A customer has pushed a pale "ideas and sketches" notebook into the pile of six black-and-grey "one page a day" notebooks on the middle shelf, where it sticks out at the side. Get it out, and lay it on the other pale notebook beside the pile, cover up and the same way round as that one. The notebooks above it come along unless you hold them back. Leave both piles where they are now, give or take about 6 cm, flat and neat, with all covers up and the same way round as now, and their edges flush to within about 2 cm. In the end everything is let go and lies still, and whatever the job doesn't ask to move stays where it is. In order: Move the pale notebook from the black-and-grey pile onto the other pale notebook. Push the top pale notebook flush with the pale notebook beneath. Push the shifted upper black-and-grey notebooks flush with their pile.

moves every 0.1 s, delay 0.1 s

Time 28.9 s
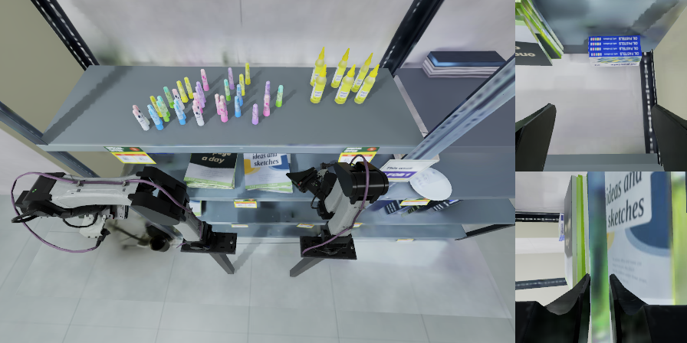C558 R536696373442520579530595497016 L387657329500587549400500501087

R506482505502506506490
R507481506502507506490
R508481506502507506490
R506483505502506506490
R504484503502505506490
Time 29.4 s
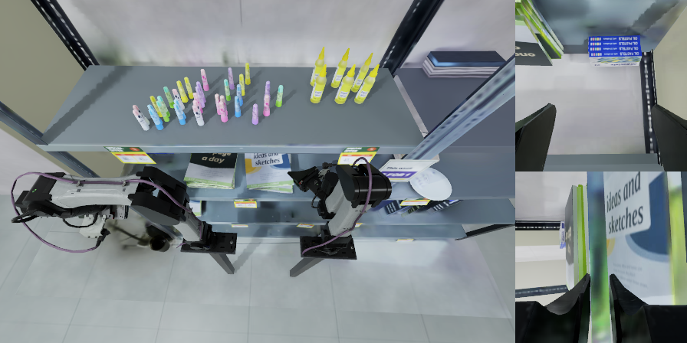C558 R538695374446520582530595496016 L387657329500587549400500501087

R502485502503504506490
R502485502503503506490
R501489502503503505490
R501491502503503504490
R501494502503502503490
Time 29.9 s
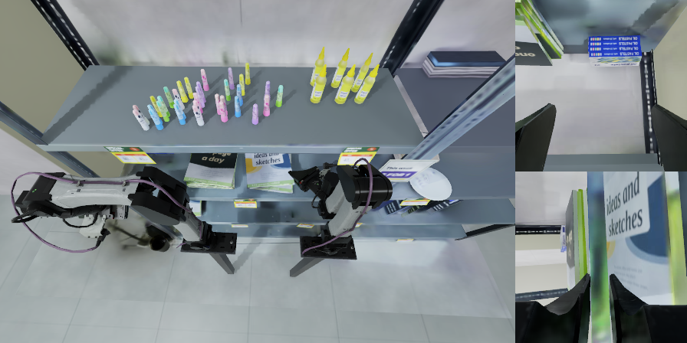C558 R539695374448520583529596495016 L387657329500587549400500501087

R500497501502501502490
R500499501
R500498501
R500497500
R500497500
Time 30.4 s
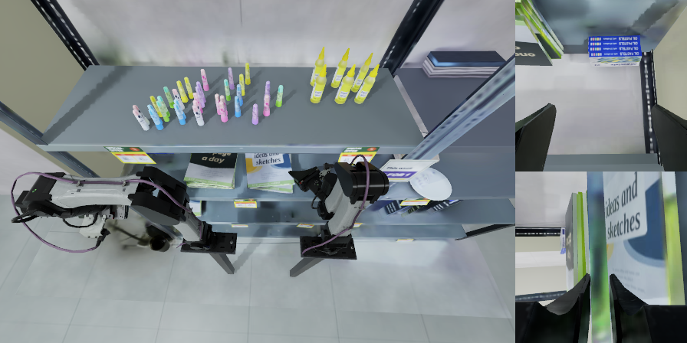C558 R539696375448520583529596496016 L387657329500587549400500501087

R500496500
R499496500
R499496500
R500496500
R499496500
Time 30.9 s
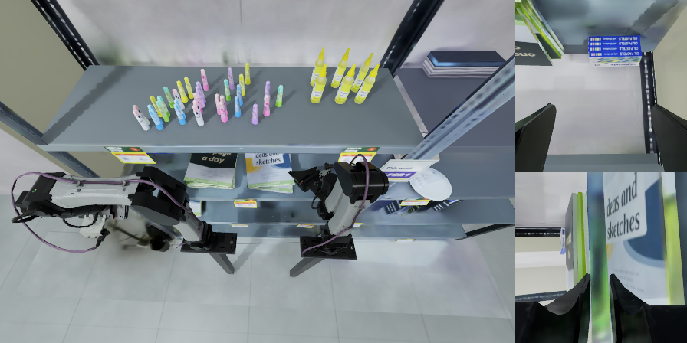C558 R539696375448519583529596496016 L387657329500587549400500501087

R499496500
R499496500
R499497500
R499497500
R498497500
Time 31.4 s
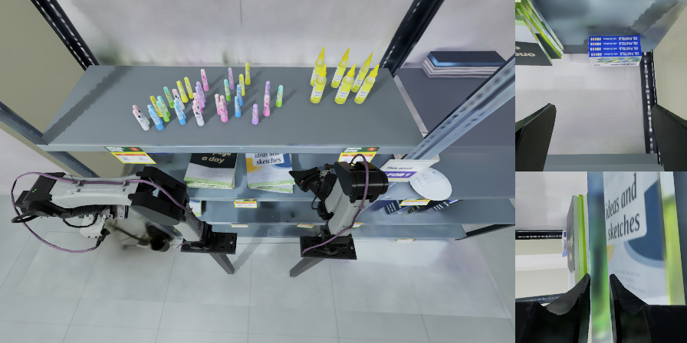C558 R539696375449519584528596495016 L387657329500587549400500501087

R498497500
R498497500
R500490501498500505490
R501483503495500511490
R502477505492501515490
R501475506491500518490
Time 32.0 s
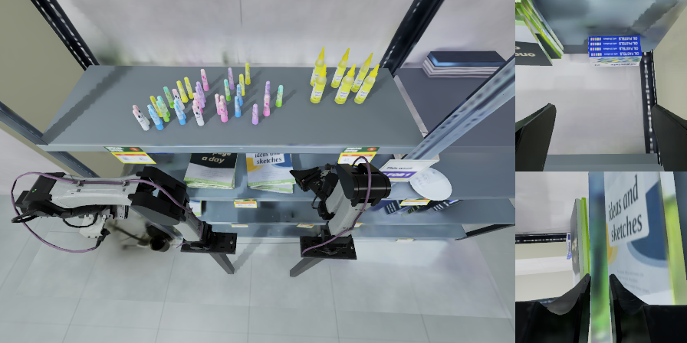C558 R541694376451519585523597491015 L387657329500587549400500501087

R498481505493498515490
R497485504497497511490
R499485504501496507490
R502485505503497504490
R504484506504497503490
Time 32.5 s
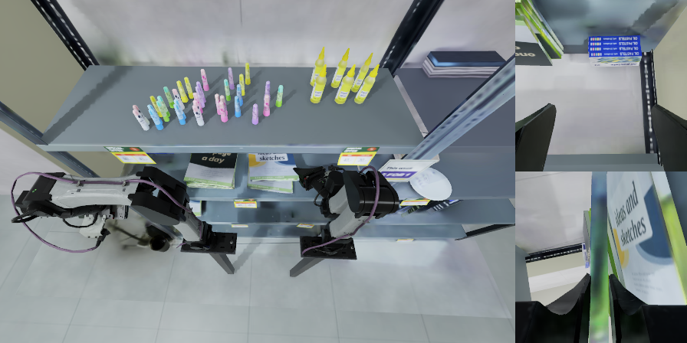C558 R544692377454522586510597480015 L387657329500587549400500501087

R503484506504497502490
R500484506505496501490
R497484505505495501490
R495487504505494500490
R494491504505494500490
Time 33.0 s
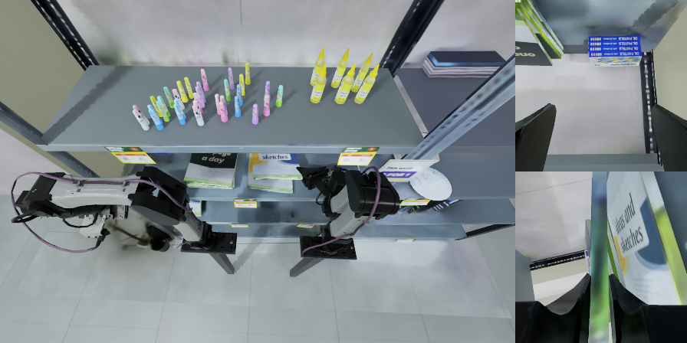C558 R547692378457523587508597478015 L387657329500587549400500501087

R493495504505494500490
R493498504506494499490
R492499503505493499490
R492499502505493499490
R492499501504493498490
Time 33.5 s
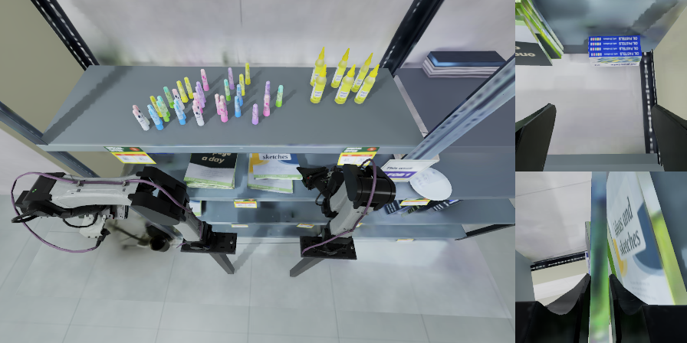C558 R547694379457521588507598480015 L387657329500587549400500501087

R490498500506493494490
R489498498509492489490
R488498497511492484490
R489498496512492482490
R490499496509493485490
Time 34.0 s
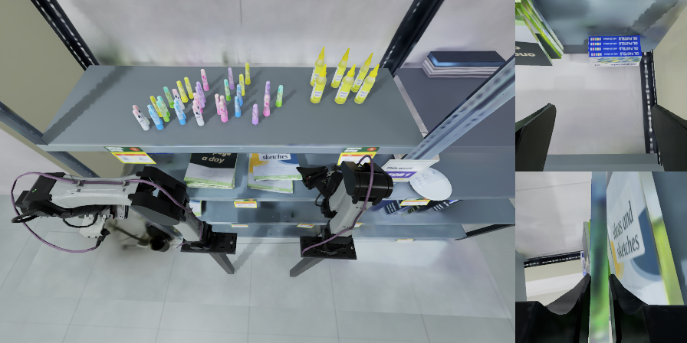C558 R547694379457519588514598486015 L387657329500587549400500501087

R491500496506494489490
R491501496504494492490
R492502495503495494490
R492502495502495495490
R492502495501495495490
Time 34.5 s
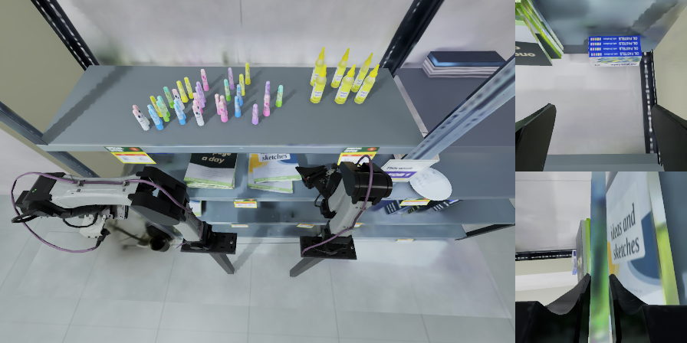C558 R547693379457517589522597492015 L387657329500587549400500501087

R493503496500495496490
R494503496500495498490
R494503496499496499490
R494504496498496500490
R495503497498497500490
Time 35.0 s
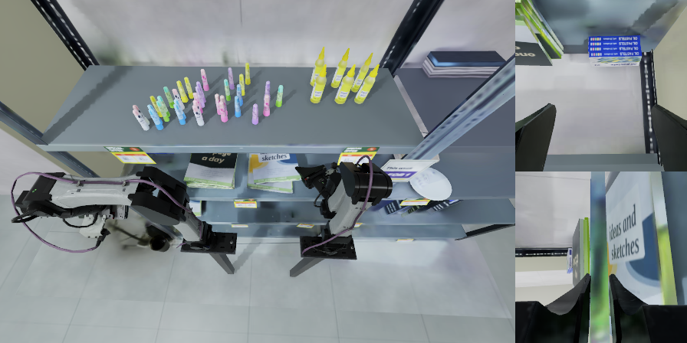C558 R546693379457516589526596495015 L387657329500587549400500501087

R496503497498497501490
R496503497498498501490
R497502498498498501490
R497501498
R497501498
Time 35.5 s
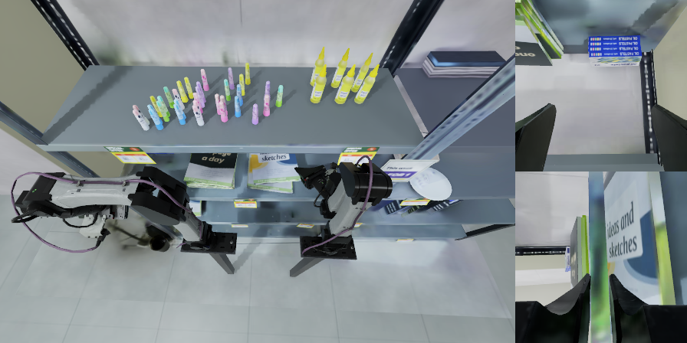C558 R546694379456517588527596494016 L387657329500587549400500501087

R498500499
hold
hold
hold
hold
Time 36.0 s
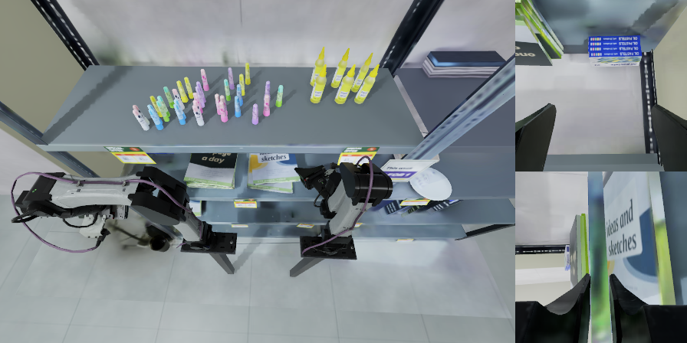C558 R546694378456518588527596494016 L387657329500587549400500501087

R501500501502499498490
R502500502504499495490
R502500502504499495490
R502500502504499495490
R501502501503499495516
R500503500503498495516
R498505498503496493514
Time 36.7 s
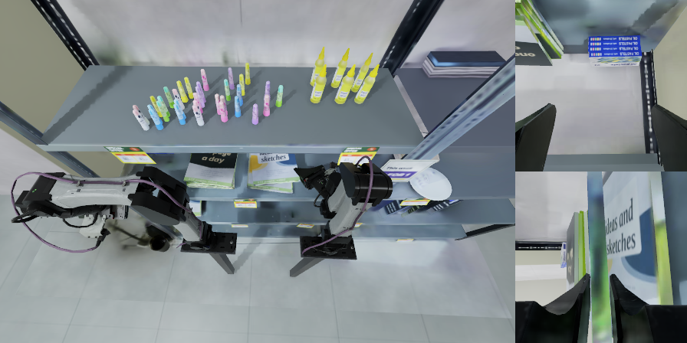C558 R545695378454519587530595495024 L387657329500587549400500501087

R498501499506495491500
R495499498506494493500
R494498497504494496500
R495496499504496498500
R496495500504498499500
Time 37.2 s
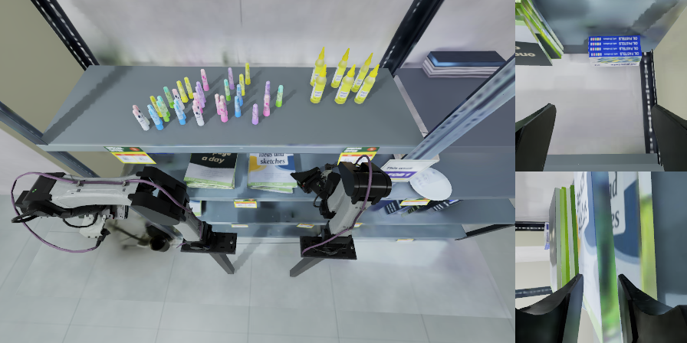C558 R542700373447526581537593495031 L387657329500587549400500501087

R496493501505499499500
R497493502505500500500
R498493501504500500500
R500493503505501500500
R499493502504501500500
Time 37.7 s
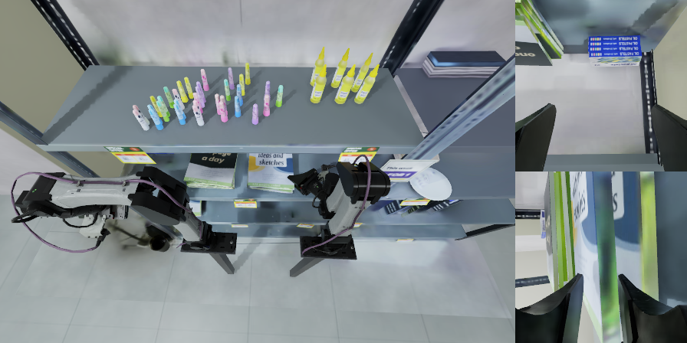C558 R539702371443528577537593494031 L387657329500587549400500501087

R498493502504501500500
R500492503505502500500
R502491505506503500500
R505490506506504500500
R505490507506504500500
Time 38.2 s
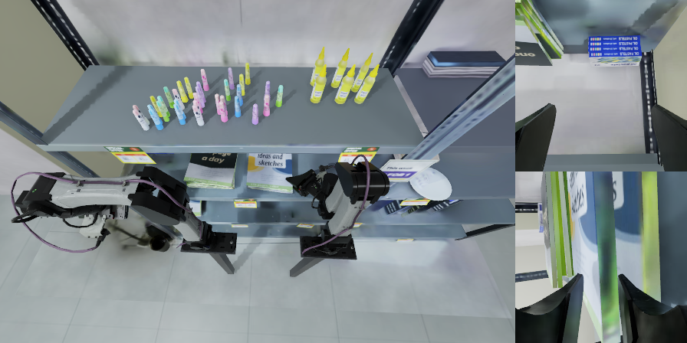C558 R537703369441530575537592493031 L387657329500587549400500501087

R505489507506504500500
R505489507506504500500
R505489508507504500500
R505489508507504500500
R504489508506503500500
R504491507505503500500
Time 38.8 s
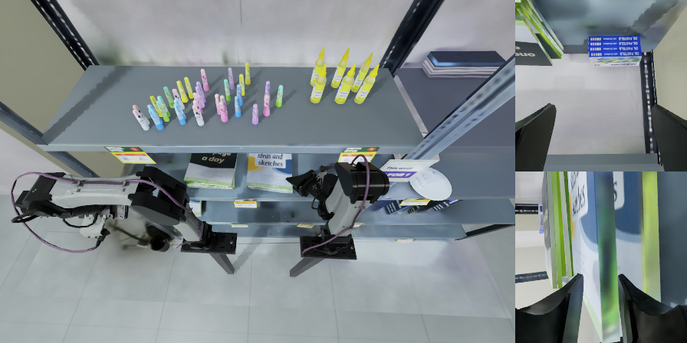C558 R537703369442528576538592494031 L387657329500587549400500501087

R503493506504502500500
R501494504503501500500
R500496503
R500498502
R500498501
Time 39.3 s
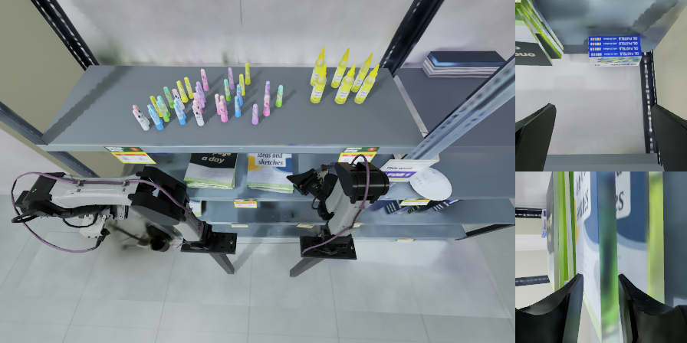C558 R538701371443526578538592497031 L387657329500587549400500501087

R500498501
R499498501
R500498501
R500498501
R500498501
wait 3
R500502500
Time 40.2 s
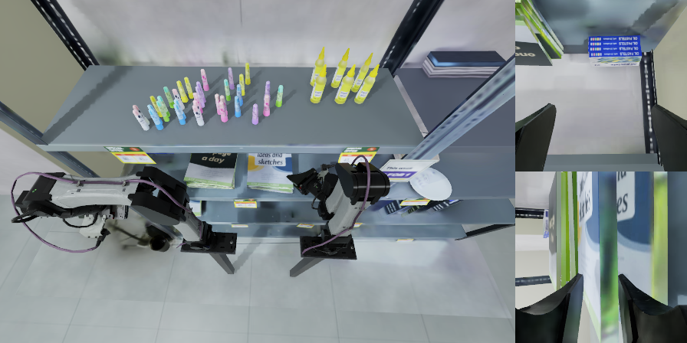C558 R538700371443525578538593498031 L387657329500587549400500501087

R503505500499500497500
R506508500499500493500
R512508500499500491500
R517508500499500488500
R521503499498499491500
